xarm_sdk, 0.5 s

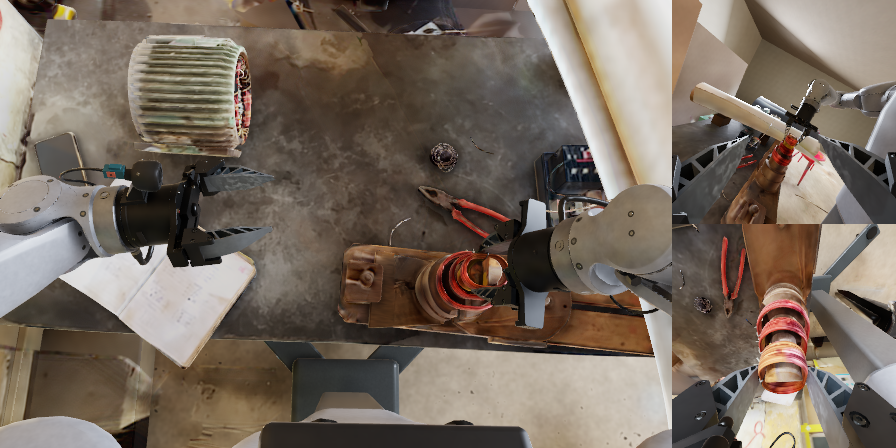R 222 -151 249, 2 42 -91, -99 11 3, 43. L 278 108 329, 12 -99 5, -86 -8 50, 82. Camera 110 25 904, 25 0 -97, 2 -100 0
right.set_servo_cartesian([222.0, -150.9, 248.7, 178.1, 24.6, -96.9])
right.set_gripper_position(441)
left.set_servo_cartesian([277.6, 108.3, 329.1, 84.7, -60.1, 11.5])
left.set_gripper_position(842)

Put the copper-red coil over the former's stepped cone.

right.set_servo_cartesian([221.4, -151.4, 239.1, 177.9, 24.6, -97.0])
right.set_gripper_position(399)
left.set_gripper_position(850)
